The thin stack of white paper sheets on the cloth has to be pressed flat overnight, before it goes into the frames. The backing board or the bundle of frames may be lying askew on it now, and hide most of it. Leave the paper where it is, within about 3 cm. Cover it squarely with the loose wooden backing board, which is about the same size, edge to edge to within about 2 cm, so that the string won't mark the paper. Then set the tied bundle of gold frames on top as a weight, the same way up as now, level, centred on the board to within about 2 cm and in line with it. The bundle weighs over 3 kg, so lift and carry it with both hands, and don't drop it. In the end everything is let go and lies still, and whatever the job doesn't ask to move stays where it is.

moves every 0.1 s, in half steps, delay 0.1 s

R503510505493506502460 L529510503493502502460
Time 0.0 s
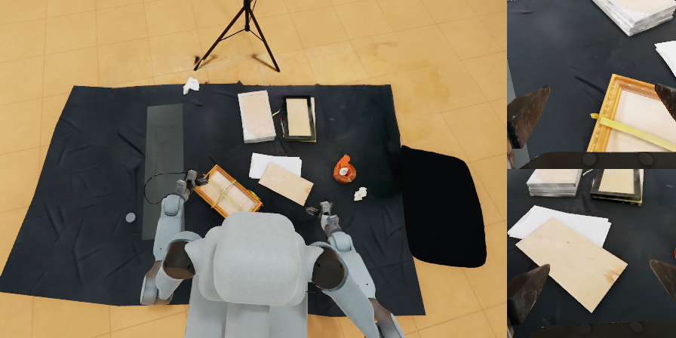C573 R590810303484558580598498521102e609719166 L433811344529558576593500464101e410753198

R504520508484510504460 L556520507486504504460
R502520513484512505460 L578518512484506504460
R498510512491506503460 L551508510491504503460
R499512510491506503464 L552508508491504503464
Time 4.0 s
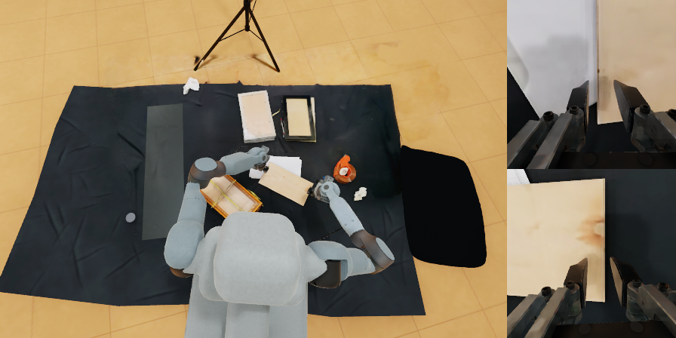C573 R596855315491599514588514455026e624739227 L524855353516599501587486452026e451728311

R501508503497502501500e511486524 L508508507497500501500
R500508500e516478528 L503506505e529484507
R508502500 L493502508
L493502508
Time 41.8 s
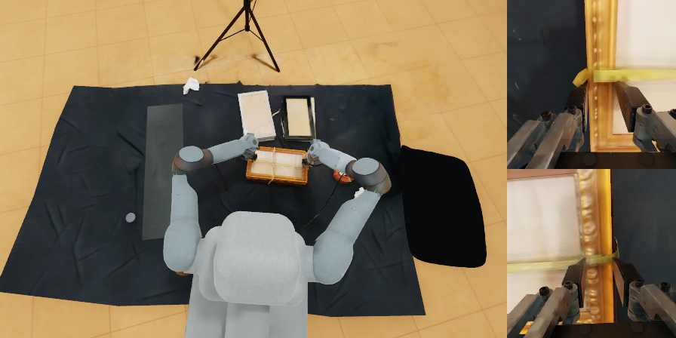C573 R588835354499600504599501486028e610691295 L501836364502600505599499488028e438711317

R503506505 L497500510
R501506503 L498502508
R502508501 L496502507
R500508500 L496502505
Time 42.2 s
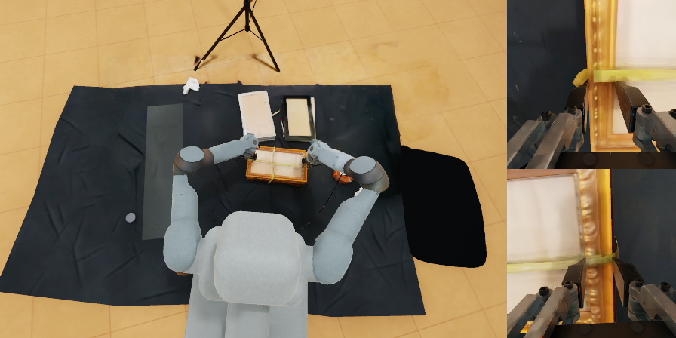C573 R588836355499600505599501486028e609691296 L501837365502600505599499488028e438712317

R501508498 L496502505
R501506498 L496502505
R499506497 L496500505
R499506496 L495500503
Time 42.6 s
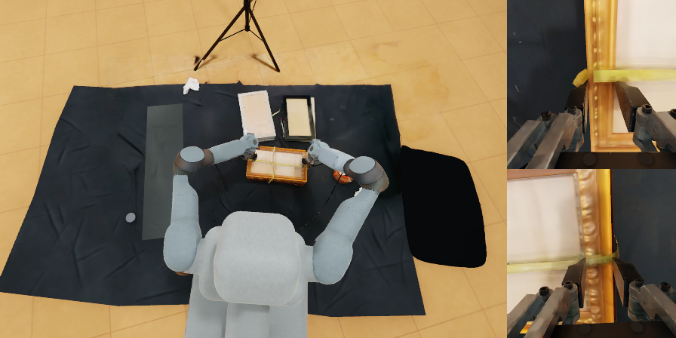C573 R588836355500600505599501486028e609691296 L501837365502600505599499488028e438712317

R499506496 L495500503
R499506496 L495500503
R499506496 L495500503
R499506496 L495500503
R499506496 L497500503
R499506496 L497500503
R499506496 L497500503
R499506496 L497500503
R499506496 L497500503
R499506496 L497500503
R499506496 L497500503
R499506496500500500514 L497500503502500501514
R499506496500500500508 L497502503502500501509
R499506496500500500516 L497500501500500500516
R493510483497500501510 L501498496498500499510
R493502481496498501515 L504488495498500499514
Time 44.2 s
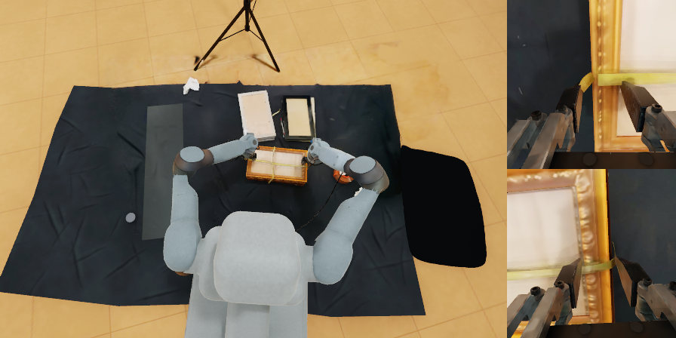C573 R589835357500600507599501486043e609690296 L500837366501600506599500487043e438711317

R491492481495498503510 L506480495499500497510
R491468481495498503506 L508456496499500497506
R492450479 L508434494
R489434482 L515416498e466472500
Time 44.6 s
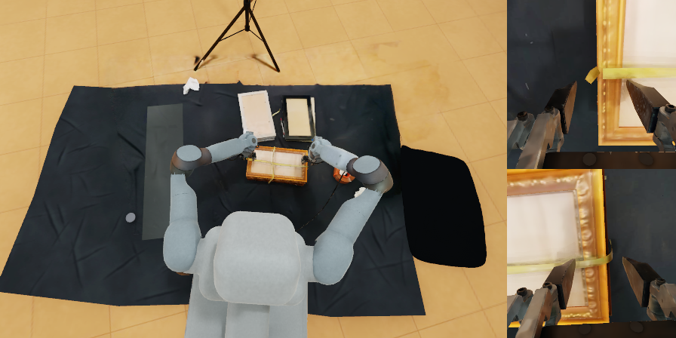C573 R590827357500600506599501486052e611685295 L499829366500600506599501488052e435708317

R488428479 L516410496e463476497
R489460480 L517446493
R489496480 L517480493
R491514474 L509500490
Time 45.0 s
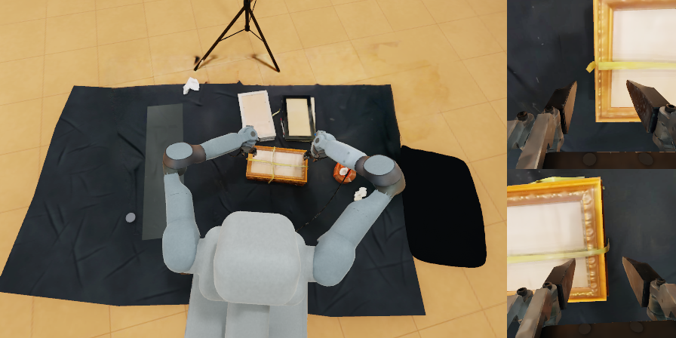C573 R589816358500600507599501486052e614678292 L500818367501600506599500488052e430704317

R493514477 L507500492
R492514479 L507500492
R492514479 L507500492
R492514479 L506500494
R492514479 L506500494
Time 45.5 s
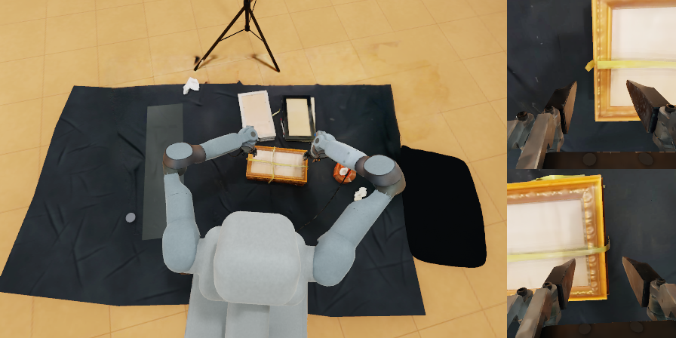C573 R589816357500600507599501486052e614678292 L500818366501600506599500488052e430704317

R495512484 L506500495
R497506491 L506500495
R497504495 L506500495
R497502497 L506500495
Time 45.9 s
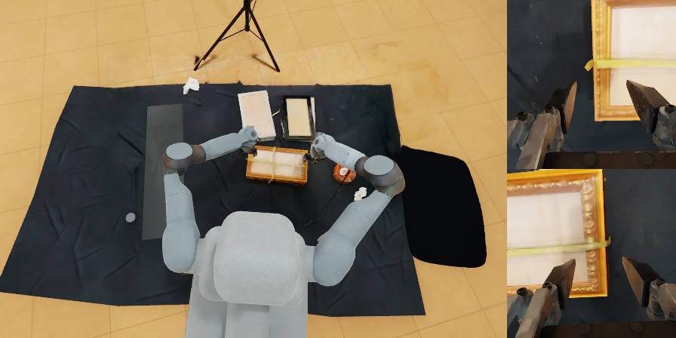C573 R588818355500600505599501486052e614678292 L500818366501600506599500488052e430704317

R497502497 L506500495
R497502497 L506500495
R497502497 L503500497
R497502497 L503500497
R499502497 L503498499
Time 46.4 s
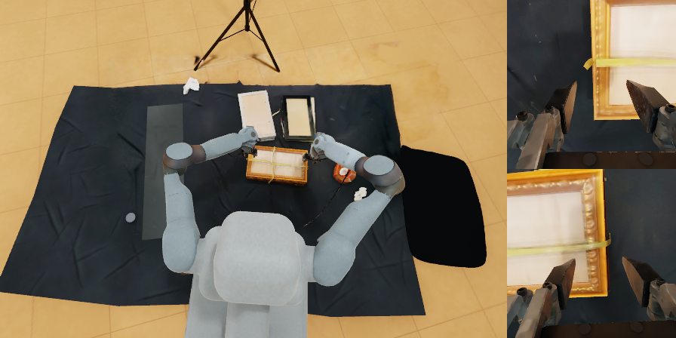C573 R588818355500600505599501486052e614678292 L500818366501600506599500488052e430704317

R499502497
hold
hold
hold
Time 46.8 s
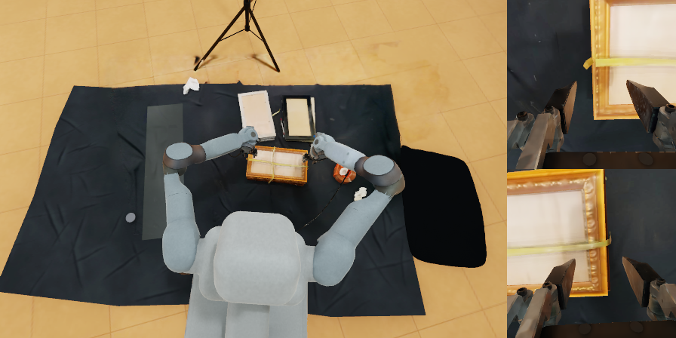C573 R588818355499600505599501487052e614678292 L500818366501600506599499488052e430705317

hold
hold
hold
hold
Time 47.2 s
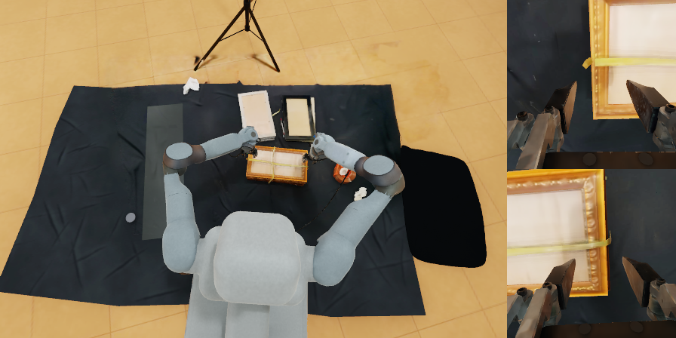C573 R588818355499600505599501487052e614678292 L500818365501600506599499487052e430704317

done
